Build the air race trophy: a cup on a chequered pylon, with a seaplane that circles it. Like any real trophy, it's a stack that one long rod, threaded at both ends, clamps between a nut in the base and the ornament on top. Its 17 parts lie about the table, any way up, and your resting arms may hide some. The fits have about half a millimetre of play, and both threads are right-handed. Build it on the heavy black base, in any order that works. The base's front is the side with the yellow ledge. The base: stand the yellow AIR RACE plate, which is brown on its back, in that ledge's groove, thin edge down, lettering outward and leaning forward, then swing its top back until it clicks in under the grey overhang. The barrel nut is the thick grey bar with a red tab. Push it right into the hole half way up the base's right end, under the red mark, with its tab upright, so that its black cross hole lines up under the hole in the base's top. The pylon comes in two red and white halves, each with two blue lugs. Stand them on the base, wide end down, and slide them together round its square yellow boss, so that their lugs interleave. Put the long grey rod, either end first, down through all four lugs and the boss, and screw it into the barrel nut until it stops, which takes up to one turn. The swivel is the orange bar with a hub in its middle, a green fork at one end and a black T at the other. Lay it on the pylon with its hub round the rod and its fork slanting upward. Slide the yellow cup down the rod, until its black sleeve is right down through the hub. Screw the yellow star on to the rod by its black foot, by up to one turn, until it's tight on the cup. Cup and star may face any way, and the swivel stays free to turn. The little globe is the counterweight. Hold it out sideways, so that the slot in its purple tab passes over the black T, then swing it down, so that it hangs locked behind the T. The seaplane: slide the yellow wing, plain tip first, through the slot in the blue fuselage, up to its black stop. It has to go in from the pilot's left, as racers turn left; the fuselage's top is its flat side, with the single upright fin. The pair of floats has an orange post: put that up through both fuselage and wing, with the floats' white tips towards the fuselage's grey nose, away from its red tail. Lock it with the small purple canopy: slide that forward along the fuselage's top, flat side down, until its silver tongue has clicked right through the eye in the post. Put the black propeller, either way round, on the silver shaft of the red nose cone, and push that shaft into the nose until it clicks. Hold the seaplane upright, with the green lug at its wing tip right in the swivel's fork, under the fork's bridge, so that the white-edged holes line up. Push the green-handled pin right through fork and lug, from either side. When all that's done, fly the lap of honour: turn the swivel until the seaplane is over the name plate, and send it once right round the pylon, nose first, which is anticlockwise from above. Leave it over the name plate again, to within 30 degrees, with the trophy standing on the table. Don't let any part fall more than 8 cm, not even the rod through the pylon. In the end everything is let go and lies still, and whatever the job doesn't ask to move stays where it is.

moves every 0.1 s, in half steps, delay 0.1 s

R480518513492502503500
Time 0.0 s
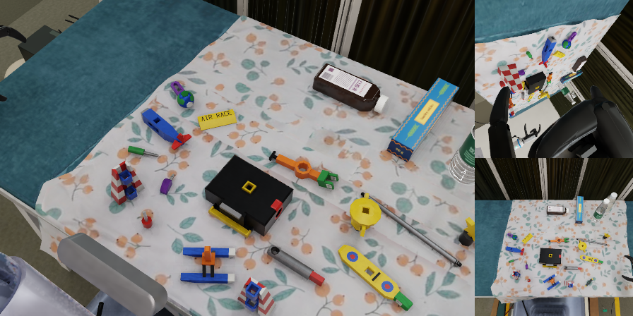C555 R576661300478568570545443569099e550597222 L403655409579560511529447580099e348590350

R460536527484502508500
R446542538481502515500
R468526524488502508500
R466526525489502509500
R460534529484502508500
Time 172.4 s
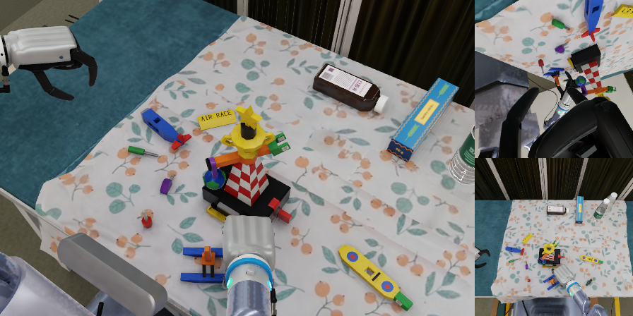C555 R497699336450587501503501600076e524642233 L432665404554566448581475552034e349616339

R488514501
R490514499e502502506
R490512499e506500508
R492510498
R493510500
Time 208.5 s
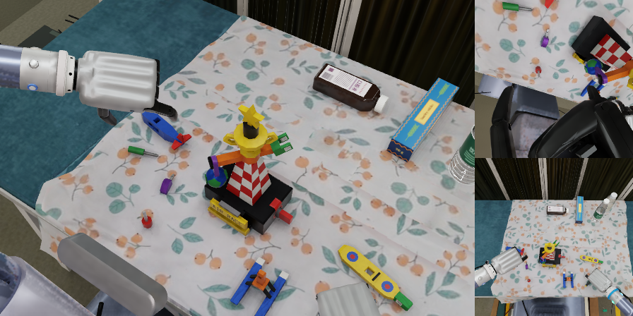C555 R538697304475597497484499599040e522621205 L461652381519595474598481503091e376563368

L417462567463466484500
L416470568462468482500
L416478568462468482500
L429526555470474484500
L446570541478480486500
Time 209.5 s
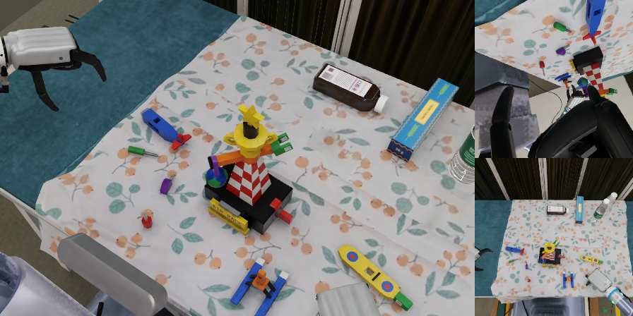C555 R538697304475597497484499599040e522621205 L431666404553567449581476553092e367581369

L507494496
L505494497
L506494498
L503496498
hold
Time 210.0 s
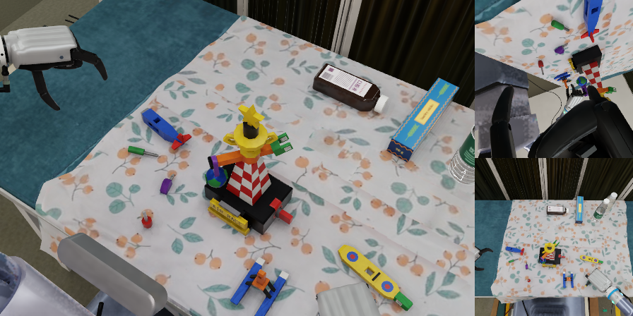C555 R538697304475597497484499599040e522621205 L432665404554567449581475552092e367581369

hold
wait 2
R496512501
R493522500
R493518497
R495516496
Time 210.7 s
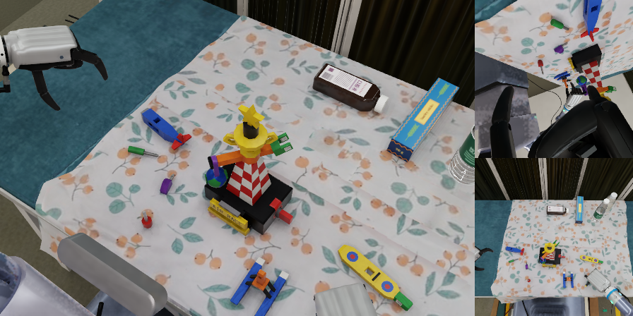C555 R537699304475597497484499599040e521623206 L432665404554567449581474552092e367581369

R495518496
R493518497
R496514498
R496512498
R498512497
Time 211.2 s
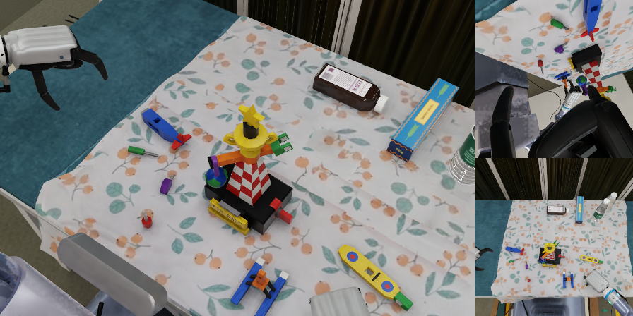C555 R536702304475597497484499599040e519626206 L432665404554567448581474552092e367581369

R498510497500500500484
R501508497500500500484
R502508499498502501491
R502508499
R502506499500500500479
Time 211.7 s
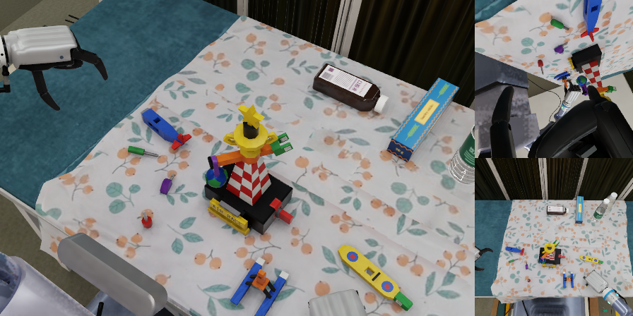C555 R536704304475597496484500599023e518627207 L432665404554567448581474552092e367581369

R501504497500500500480
R501500497500500500489
R501500497500500500489
R501500497500500500489
hold
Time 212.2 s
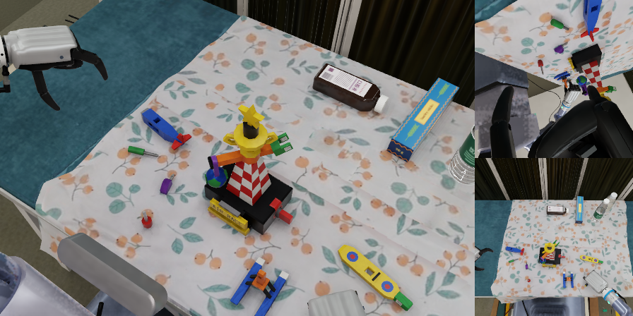C555 R536705304475597496483499599016e518627207 L432665404554567448581474552092e367581369

hold
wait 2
R500476500
R500450500
R486432512499494498490
R471426522496488498490
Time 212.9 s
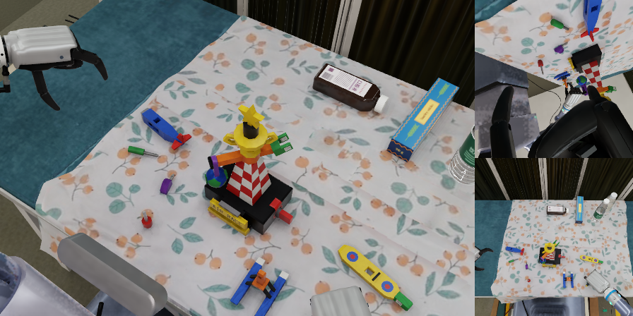C555 R535696304473596496484499599016e526618208 L432665404554567448581474552092e367581369

R453418534497478495490
R446416538496474493490
R443440541497472495490
R447466540497476495490e573434605
R442478539496478498490
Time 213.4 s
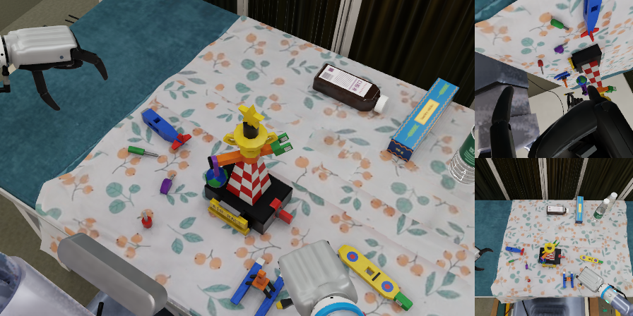C555 R522680314478597489465503594016e551594223 L432665404554567448581474552092e367581369

R461486524497488502490
R463492524498486501490
R452494532497480499490
R438490544499474498490
R458494528500484500490
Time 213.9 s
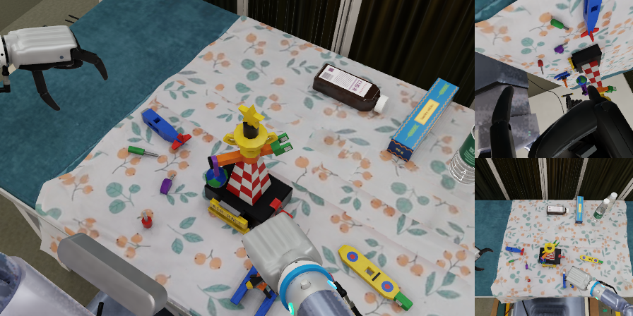C555 R510677322480597483450505587016e558589243 L432665404554567448581474552092e367581369

R460496527498486501490
R451496535498482501490
R435490543500476500490
R459496525500484500490
R459496525500484500490
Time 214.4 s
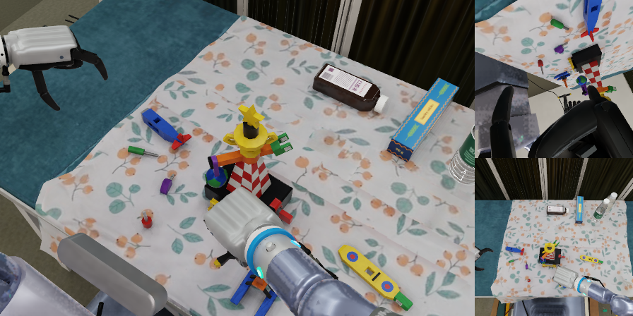C555 R498676330482596480438505578016e558587260 L432665404554567448581474552092e367581369

R451494535500480500490
R436490541500474500490
R459494525500484500490
R458492528501484502490
R448494534501480502490
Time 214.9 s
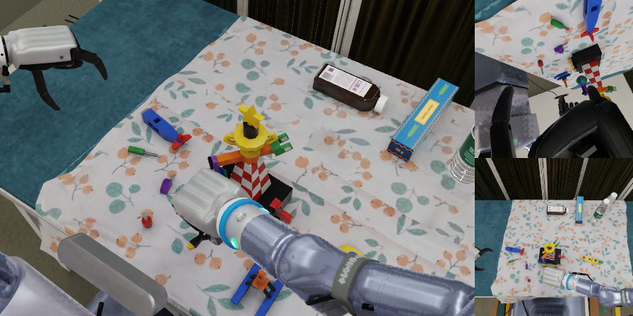C555 R488675337485596478427505568016e555587273 L432665404554567448581474552092e367581369

R435490543501476502490
R456494524501484502490
R457498526501484502490
R448506534501480502490
R435506543504476502490
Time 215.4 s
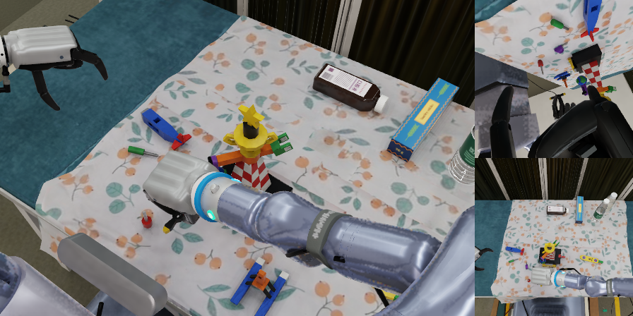C555 R475674347488597477417503555016e550591284 L432665404554567448581474552092e367581369

R441524534502478503490
R451538528502482503490
R461542521501486502490
R468534517499490503490
R479518509499494503490
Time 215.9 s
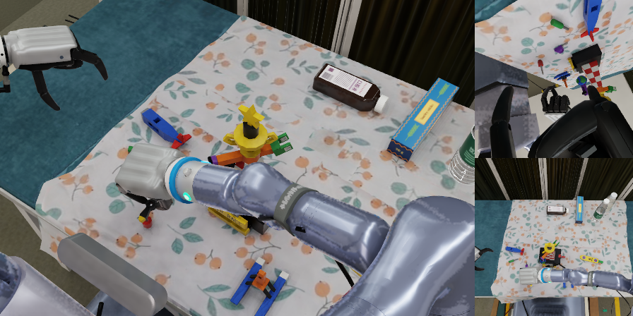C555 R464682354490597477409500542016e544603291 L432665404554567448581474552092e367581369

R486516504
R492520506500496500490
R492522506
R491516504501498502490
R492514503
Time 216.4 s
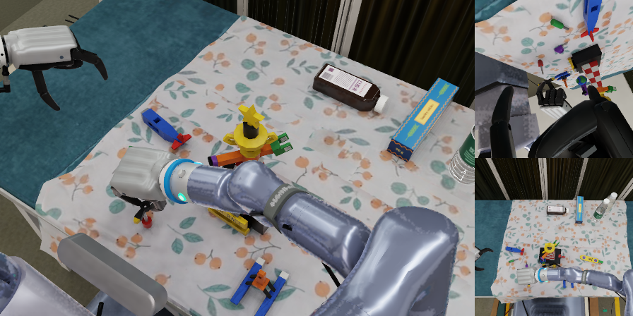C555 R462686355490597477408500540016e540610292 L432665404554567448581474552092e367581369

R495514503500498500490
R495514503
R493512504500496500490
R494508502
R496504501
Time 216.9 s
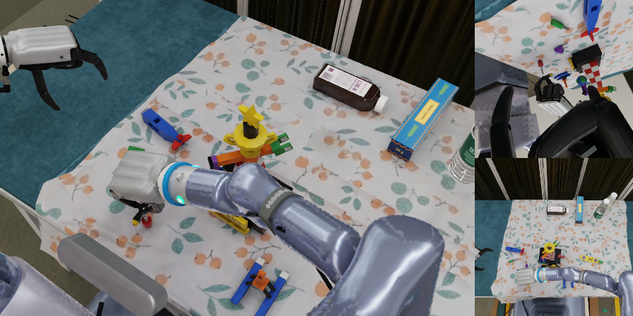C555 R461689356490597477407499538016e538614292 L432665404554567448581474552092e367581369

hold
hold
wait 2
R501502502501502502490
R502506503502504503490
R502510503
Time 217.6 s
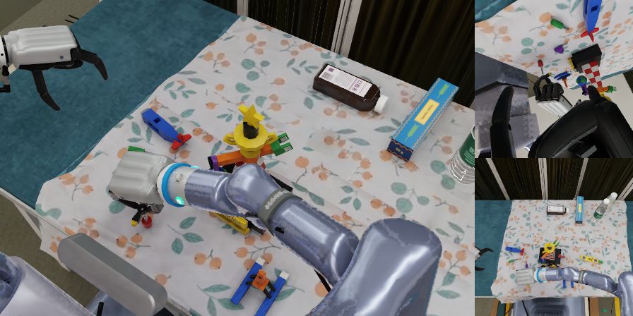C555 R460690356489597478408498539016e538615291 L432665404554567448581474552092e367581369

R501510502
R498508501
R499510498
R499510498
R499510498
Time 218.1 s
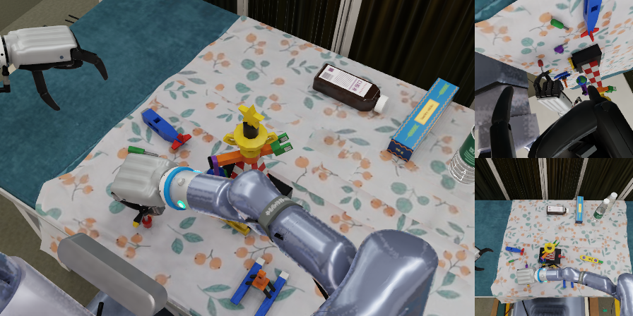C555 R461693356488597478408498539016e537618290 L432665404554567448581474552092e367581369

R498510501
R500514500
R499516498
R499516498
R499514498
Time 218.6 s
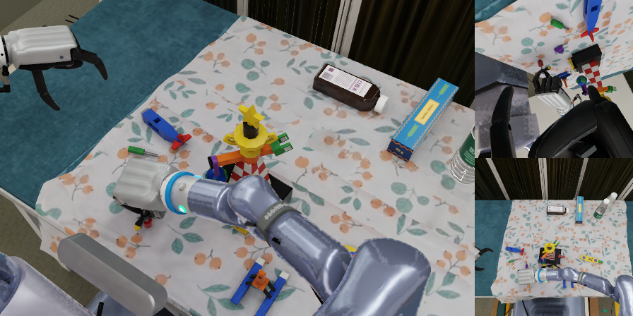C555 R460696357488597478408498539016e536621289 L432665404554567448581474552092e367581369

R500514500
R500508500
hold
hold
hold
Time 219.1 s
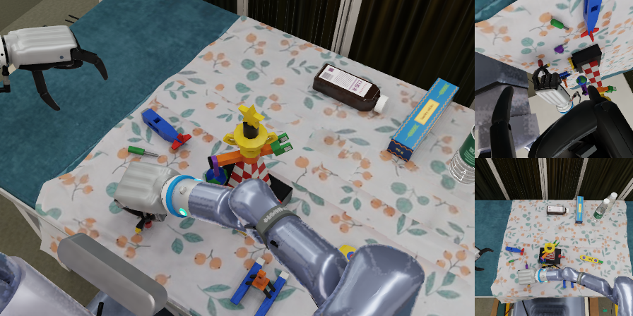C555 R461698357488597478408498539016e535623289 L432665404554567448581474552092e368581369

R499500498500500500528 L522522507500496507500
R499500498500500500528 L542542513502492513500
R500500500498500501517 L555550511501490516500
R501490502498500501505 L554550512499488517500
R501480504 L555552511499488517500
R502474506 L555552511499488517500
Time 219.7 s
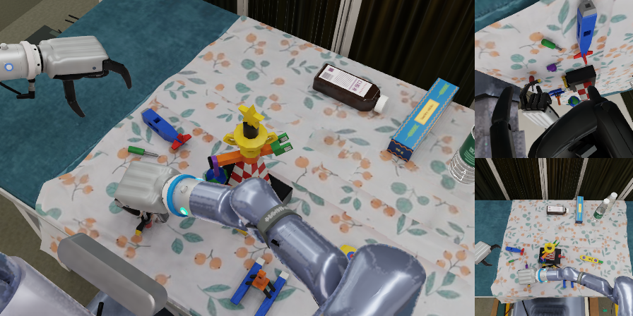C555 R461696357487597477408497540032e535621289 L443677408547576456580484558092e374584373

R503476508 L554552509497488517460
R503476508 L554550509497488517460
R502474506 L556550508498488516471
R512456499499504498500 L556550508498488516494
R522440493499506498500 L554550509498488516500
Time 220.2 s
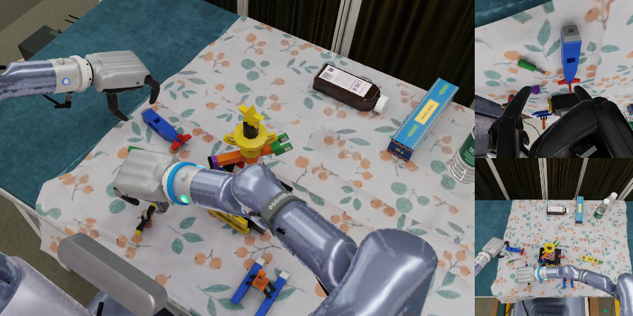C555 R462689358487596476409497541032e538615290 L456689412539584461575496566049e385590377

R529432493502508499500 L553550510498488516500
R520458494 L534534504497494509500
R518458495500504500500 L514512500
R521444488498506501500
R529430493500508500500
